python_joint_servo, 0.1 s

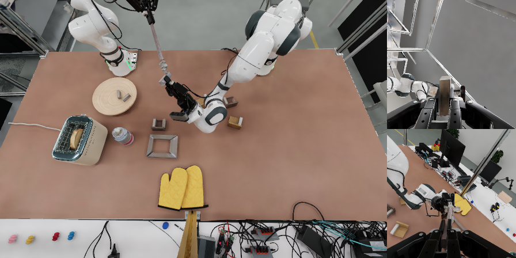R joints 31 -53 28 -142 -10 139 12, 257 -133 550, 75 32 -58, 60 -70 39, 8. L joints -38 52 -3 -87 -126 62 43, 408 -94 406, -35 -57 74, 38 64 67, 18. Camera 828 28 931, -35 -1 -94, 0 100 -1
right.servo_j([0.543, -0.931, 0.481, -2.481, -0.169, 2.432, 0.213])
right.gripper.move(0.008)
left.servo_j([-0.658, 0.910, -0.056, -1.514, -2.202, 1.076, 0.750])
left.gripper.move(0.018)

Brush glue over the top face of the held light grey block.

right.servo_j([0.568, -0.968, 0.503, -2.491, -0.140, 2.392, 0.263])
right.gripper.move(0.000)
left.servo_j([-0.656, 0.906, -0.056, -1.519, -2.203, 1.080, 0.749])
left.gripper.move(0.000)
